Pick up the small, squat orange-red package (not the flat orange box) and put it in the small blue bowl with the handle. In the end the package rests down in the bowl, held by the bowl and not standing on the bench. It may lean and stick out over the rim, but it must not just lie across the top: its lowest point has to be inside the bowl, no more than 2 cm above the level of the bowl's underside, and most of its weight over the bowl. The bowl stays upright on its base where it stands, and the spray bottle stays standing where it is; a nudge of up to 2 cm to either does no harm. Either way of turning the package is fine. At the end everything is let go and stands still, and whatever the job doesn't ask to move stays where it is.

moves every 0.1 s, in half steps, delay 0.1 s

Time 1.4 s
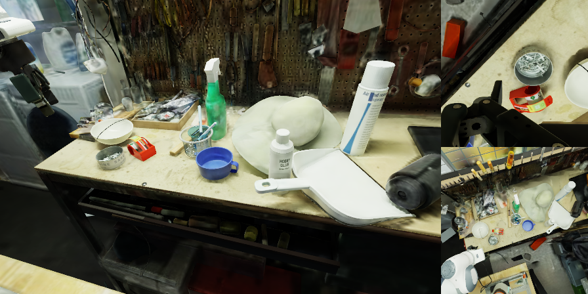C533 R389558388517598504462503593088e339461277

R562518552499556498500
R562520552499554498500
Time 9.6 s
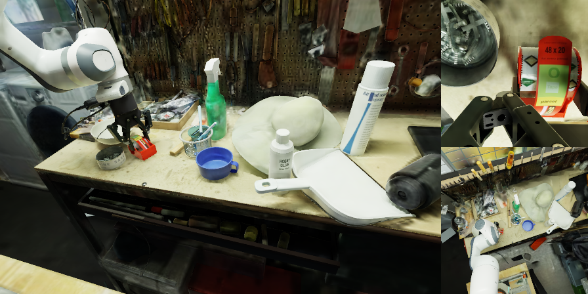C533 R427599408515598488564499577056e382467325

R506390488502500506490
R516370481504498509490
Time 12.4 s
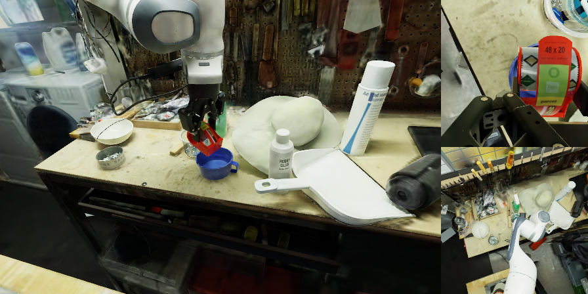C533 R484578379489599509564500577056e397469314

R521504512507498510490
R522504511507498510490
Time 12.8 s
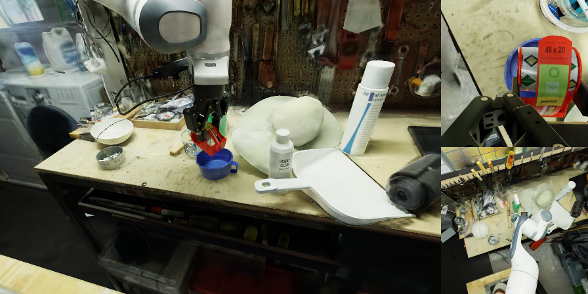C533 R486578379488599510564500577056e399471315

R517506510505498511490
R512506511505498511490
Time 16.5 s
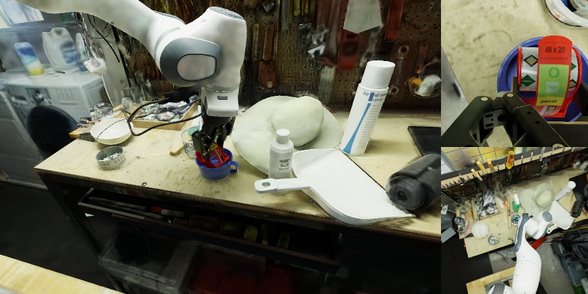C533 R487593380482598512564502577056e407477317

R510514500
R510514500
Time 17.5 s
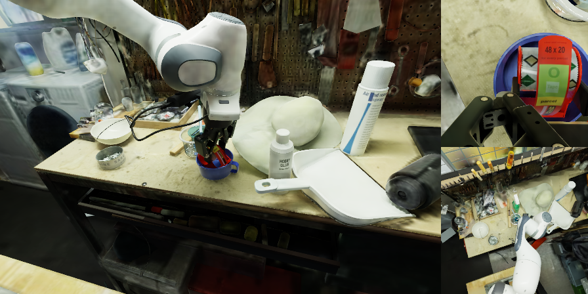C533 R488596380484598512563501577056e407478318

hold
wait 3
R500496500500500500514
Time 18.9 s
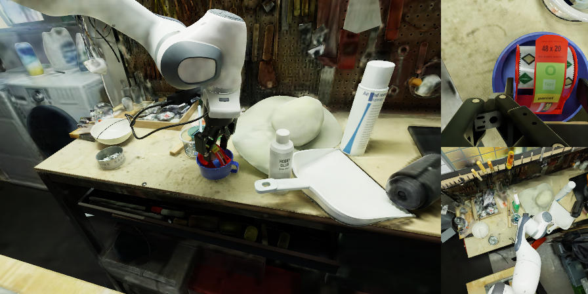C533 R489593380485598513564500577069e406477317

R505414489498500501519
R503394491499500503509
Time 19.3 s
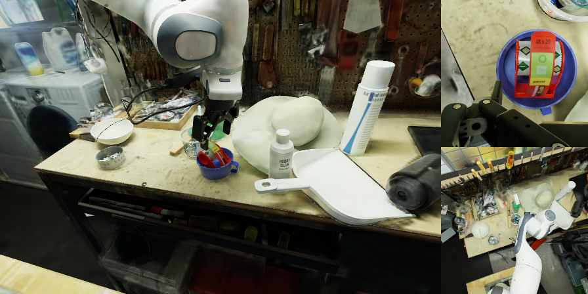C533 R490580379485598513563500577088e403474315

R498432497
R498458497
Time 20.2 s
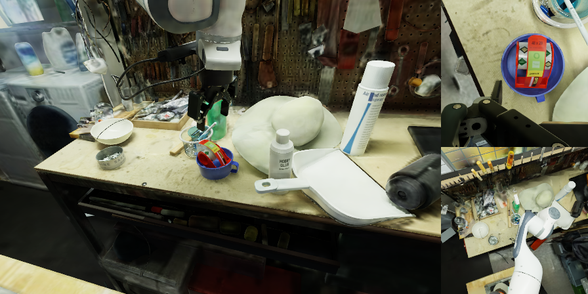C533 R489570379484598513563500578088e400471314

R504502499
R504504499
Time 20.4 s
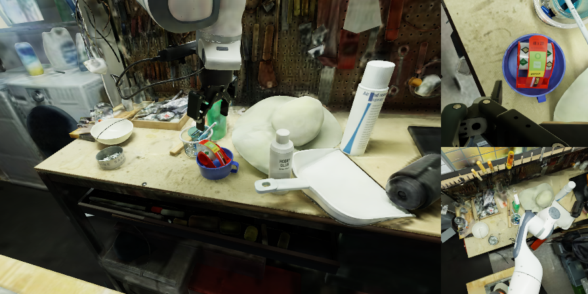C533 R489570379484598513563501578088e400471314

R506504501
R504506502
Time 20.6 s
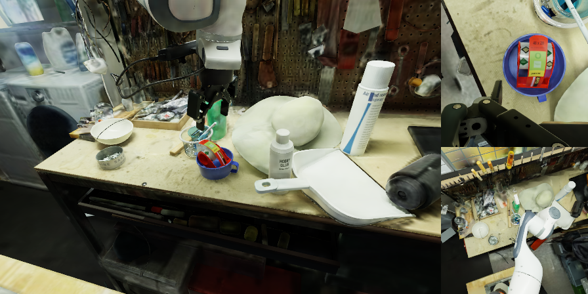C533 R489570379483598513563501577088e400471314

R504504502
hold
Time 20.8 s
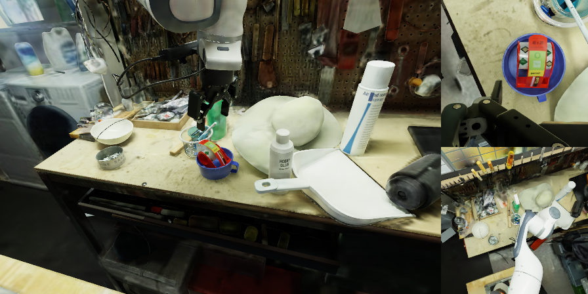C533 R490570379483598513564501577088e400472314

hold
hold
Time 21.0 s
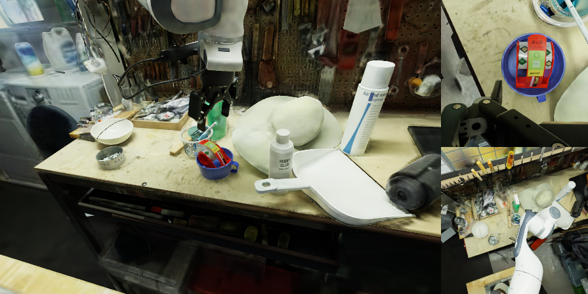C533 R490570379483598513564501577088e401472315

hold
hold
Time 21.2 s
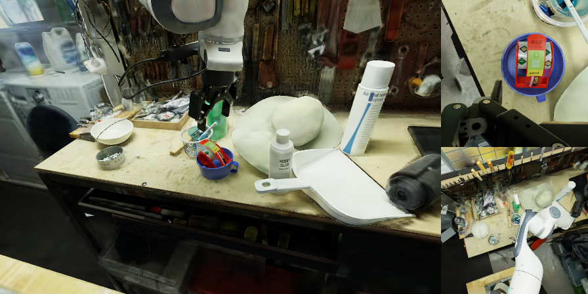C533 R490570379483598513564501577088e401472315

hold
hold
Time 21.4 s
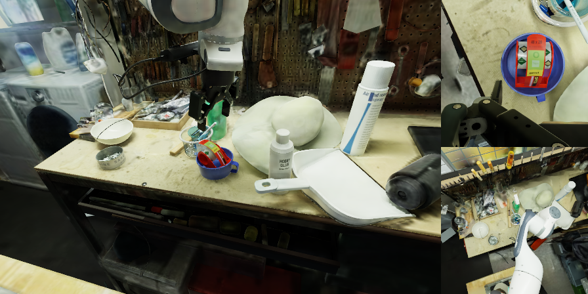C533 R490570379483598513564501577088e401472315

hold
hold
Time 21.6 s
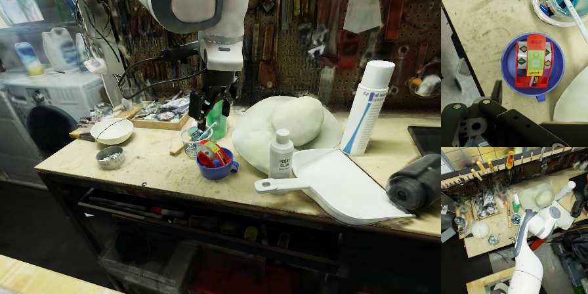C533 R490570379483598513564501577088e401472315

hold
hold
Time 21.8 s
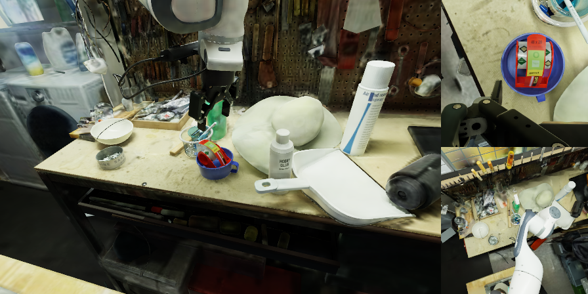C533 R490570379483598513564501577088e401472315

hold
hold
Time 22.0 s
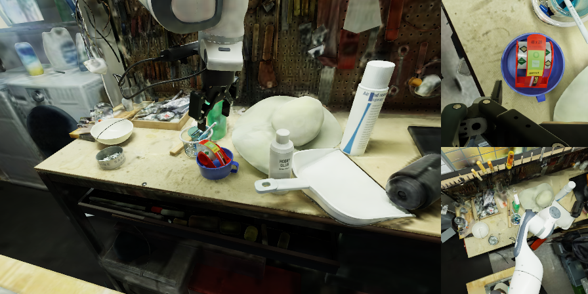C533 R490570379483598513564501577088e401472315

hold
hold
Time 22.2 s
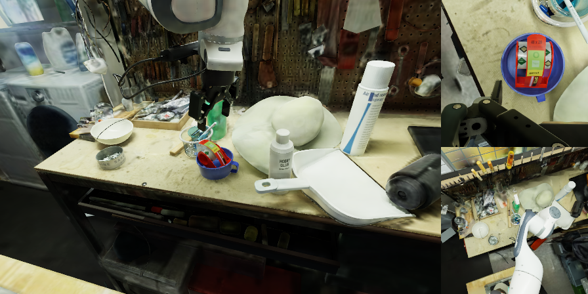C533 R490570379483598513564501577088e401472315

done
